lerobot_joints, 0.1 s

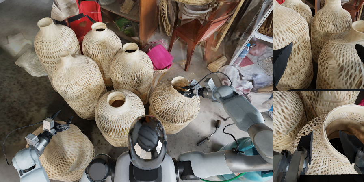R joints -61 -47 18 108 106 -5 -41, 486 -254 690, 50 58 -64, 76 -65 1, 41. L joints 121 -55 -122 -120 -67 35 55, 296 461 725, 90 -34 -26, -35 -94 0, 92. Camera -103 31 1614, 53 1 -85, 1 -100 -1
{"right_j1.pos": -60.7, "right_j2.pos": -47.2, "right_j3.pos": 17.7, "right_j4.pos": 108.3, "right_j5.pos": 105.9, "right_j6.pos": -4.6, "right_j7.pos": -41.0, "right_grip.pos": 45, "left_j1.pos": 121.4, "left_j2.pos": -55.2, "left_j3.pos": -122.3, "left_j4.pos": -120.1, "left_j5.pos": -67.1, "left_j6.pos": 34.9, "left_j7.pos": 54.6, "left_grip.pos": 100}

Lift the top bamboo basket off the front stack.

{"right_j1.pos": -67.8, "right_j2.pos": -46.6, "right_j3.pos": 22.0, "right_j4.pos": 108.7, "right_j5.pos": 106.5, "right_j6.pos": -2.5, "right_j7.pos": -36.3, "right_grip.pos": 46, "left_j1.pos": 121.4, "left_j2.pos": -55.2, "left_j3.pos": -122.3, "left_j4.pos": -120.1, "left_j5.pos": -67.1, "left_j6.pos": 34.9, "left_j7.pos": 54.6, "left_grip.pos": 100}
